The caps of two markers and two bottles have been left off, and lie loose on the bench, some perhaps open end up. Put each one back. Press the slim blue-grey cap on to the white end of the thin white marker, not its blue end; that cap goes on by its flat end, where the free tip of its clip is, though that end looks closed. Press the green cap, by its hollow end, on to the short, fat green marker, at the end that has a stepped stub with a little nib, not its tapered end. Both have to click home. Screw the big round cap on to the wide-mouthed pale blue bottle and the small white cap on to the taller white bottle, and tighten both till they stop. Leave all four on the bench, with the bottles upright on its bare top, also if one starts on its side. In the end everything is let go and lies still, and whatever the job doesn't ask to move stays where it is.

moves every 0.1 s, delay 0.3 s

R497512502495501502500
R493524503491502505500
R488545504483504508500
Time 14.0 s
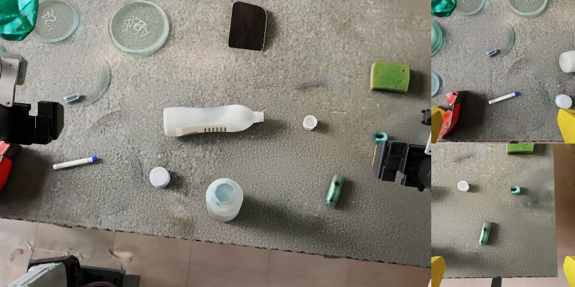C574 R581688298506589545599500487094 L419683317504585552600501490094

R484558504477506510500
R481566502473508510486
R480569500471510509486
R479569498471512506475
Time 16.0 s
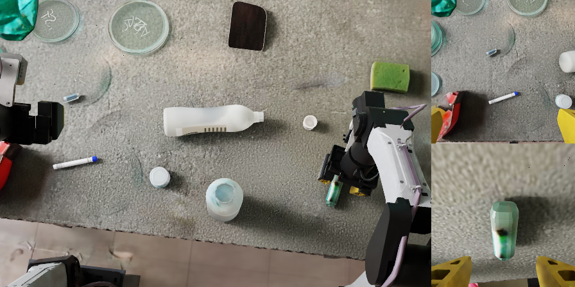C574 R565751297490596475594501465050 L419683317504585552600501490094

hold
hold
hold
R499509496
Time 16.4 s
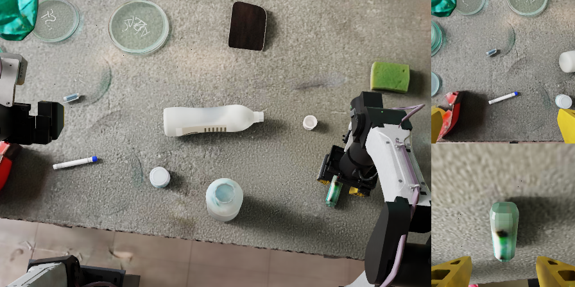C574 R565751297491596475593500464050 L419683317504585552600501490094

R498519493
R497520491
R497517492
R498511495
R499508497
R499504499500500501488
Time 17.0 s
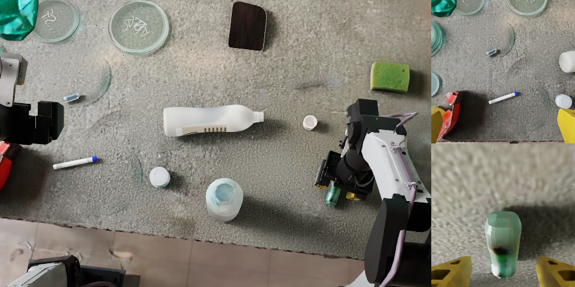C574 R564757295491596475593500464050 L419683317504585552600501490094

R500502500500500501488
R500500500500500501494
hold
hold
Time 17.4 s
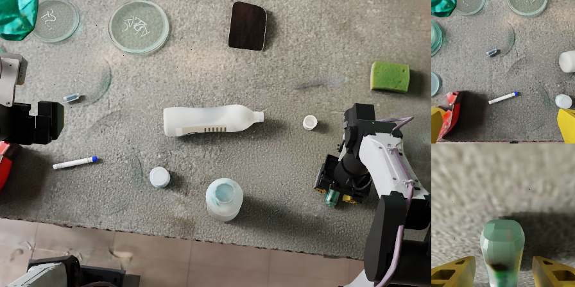C574 R564760294491596475593500464041 L419683317504585552600501490094

hold
R500500500500500501470
R500500500500500501470
R500500500500500501487
R500499500500500500487
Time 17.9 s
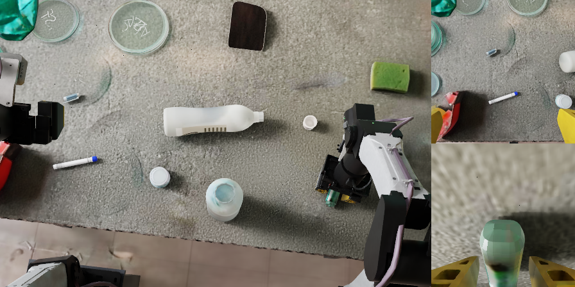C574 R564760294491596475593500464038 L419683317504585552600501490094

R500500500500500500487
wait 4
R500491500
R500481500
R493474504501489500490
R487468514505477500490
R479473520508462501490
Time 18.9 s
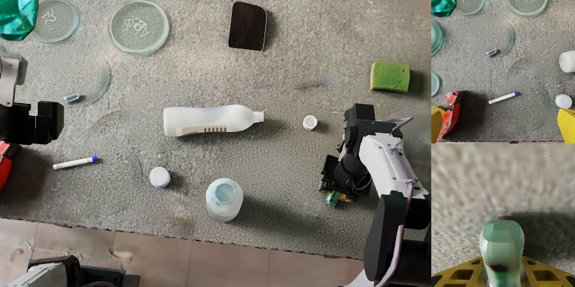C574 R564760294491596474593499464023 L419683317504585552600501490094

R474479519508452501490
R472484516506447501490
R471487516505444500490
R471493518504443499490
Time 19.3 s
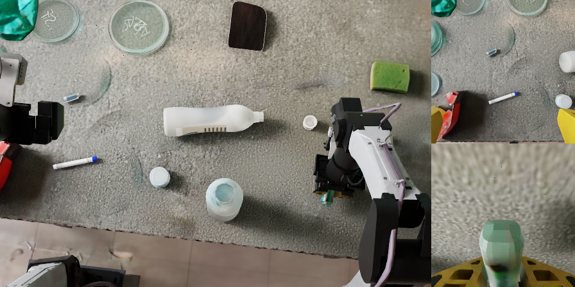C574 R558755294496595470599501487023 L419683317504585552600501490094

R471499520502443498490
R478506519501453498490
R484510520502463499490
R493511517502477499490
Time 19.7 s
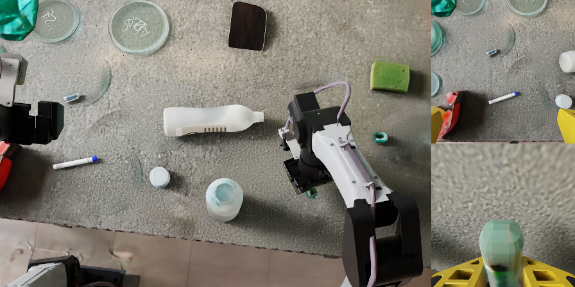C574 R549752297508596475593502537023 L419683317504585552600501490094

R496511513502487499490
R498508510502493499490
R498506507502496499490
R498502504502497499490
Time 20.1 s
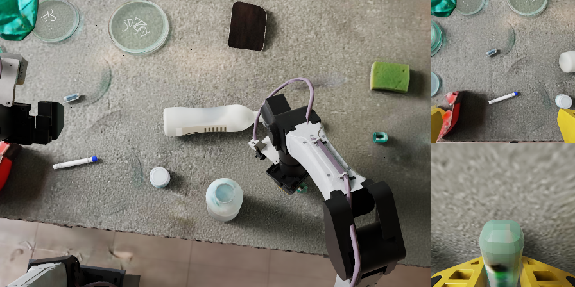C574 R543758300518596479570502572023 L419683317504585552600501490094

R498500503
R499500501501498499522
R499500501501498499522
R499500501501499499515
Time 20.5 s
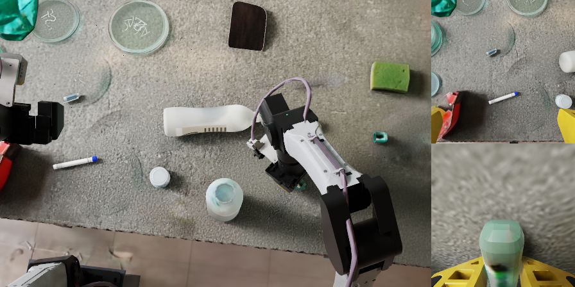C574 R543760302519596481568502574023 L419683317504585552600501490094

hold
hold
hold
hold
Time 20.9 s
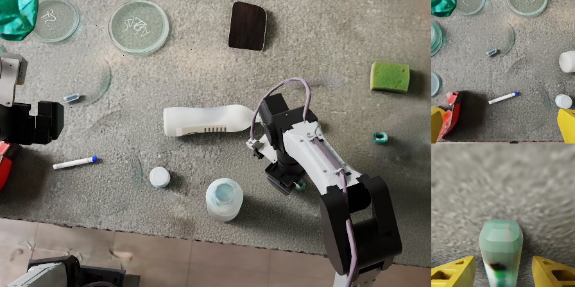C574 R542760302519596481567501574044 L419683317504585552600501490094

hold
hold
hold
R499494501 L513506502496508500500
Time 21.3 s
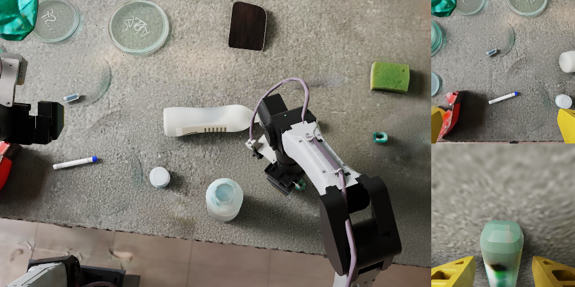C574 R542760302520596482566500575044 L419683317504585552600501490094

R498489502 L526513504493516500500
R495479505 L546522505487528500500
R493470509 L561526505485537499500
R492464515504501502500 L573526503485544498500
R494461517504501502500 L578525500486547497500
R510467520503500504500 L581523498488549496500
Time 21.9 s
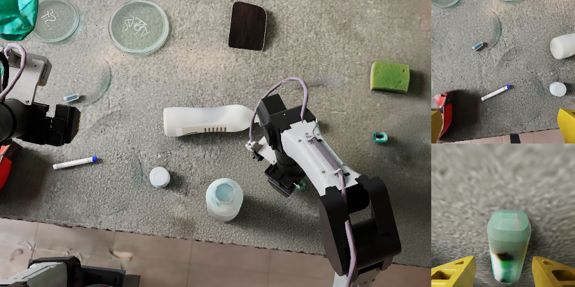C574 R542757301521595479566502575044 L428689318512591540597499474094

R523474525502498506500 L581522498490550495500
R539484525500494508500 L582522499493549494488
R546490525499491510500 L582522499495548493488
R547496523498486512500 L581524499498546492484
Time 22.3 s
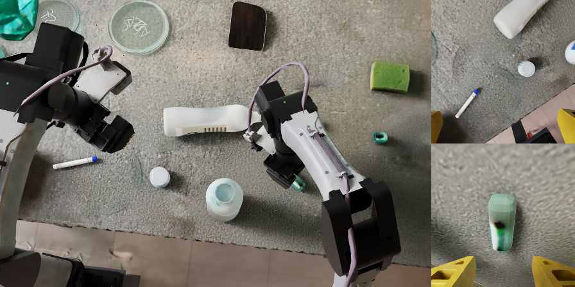C574 R541749304521595479565502576044 L449699318524596515577491437094

R546499522498483513500 L580525500500545491489
R546499523500479515506 L579527498502543490485
R545497524502476516506 L579529498503542489489
R544494526506472517500 L578532494505541488485
